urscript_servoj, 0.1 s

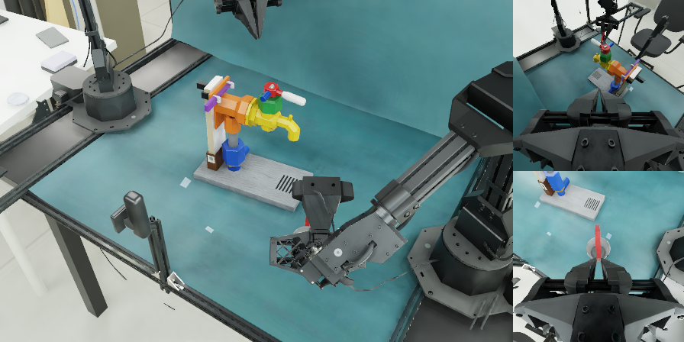R joints 62 8 27 -38 80 136, -184 -227 111, 59 38 -71, 53 -85 -1, 7. L joints 45 -2 8 -54 84 92, 137 98 291, -53 -61 -59, -76 65 1, 0. Camera -682 -439 796, 61 40 -69, 55 -84 0
servoj([1.0851, 0.1481, 0.4699, -0.6561, 1.4049, 2.3769]) # right
rq_move(227) # right
servoj([0.7915, -0.0334, 0.1356, -0.9423, 1.4635, 1.6091]) # left
rq_move(255) # left

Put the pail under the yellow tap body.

servoj([1.0025, 0.1006, 0.4860, -0.6622, 1.4083, 2.3484]) # right
rq_move(255) # right
